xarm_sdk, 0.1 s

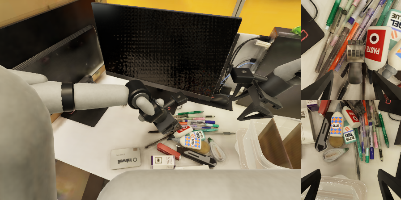R 363 -212 192, 5 43 -90, 99 -12 0, 78. L 399 -12 57, 24 -44 -87, -88 -48 0, 56. Base. Camera 61 60 538, 69 0 -72, 0 -100 0
right.set_servo_cartesian([363.0, -212.3, 191.7, 179.9, -25.5, 83.0])
right.set_gripper_position(741)
left.set_servo_cartesian([399.1, -12.4, 57.3, 179.7, -30.1, -61.4])
left.set_gripper_position(530)
base.move(0.0, 0.0, 0.0)

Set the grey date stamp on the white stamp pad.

right.set_servo_cartesian([363.2, -212.2, 191.8, 179.9, -25.6, 82.9])
left.set_servo_cartesian([402.3, -13.8, 49.6, 180.1, -30.2, -61.4])
left.set_gripper_position(432)
